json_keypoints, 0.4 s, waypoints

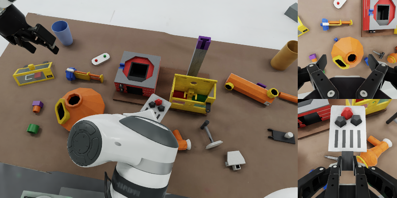R 337 57 166, 43 -16 -89, -33 -94 1, 25. L 477 390 299, 11 -23 -97, -6 -97 23, 88. Camera 140 4 763, 45 8 -89, 19 -98 1
{"right": {"points": [286.2, 76.8, 272.7, 344.8, 78.1, 165.6, 329.8, 35.9, 166.2]}, "left": {"points": [463.6, 418.3, 415.0, 474.3, 338.2, 311.3, 480.4, 442.8, 286.9]}}

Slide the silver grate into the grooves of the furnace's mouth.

{"right": {"points": [278.7, 128.3, 210.5, 335.1, 128.7, 104.1, 331.5, 109.0, 104.0]}, "left": {"points": [463.8, 418.2, 414.9, 474.5, 338.0, 311.3, 480.7, 442.6, 286.8]}}
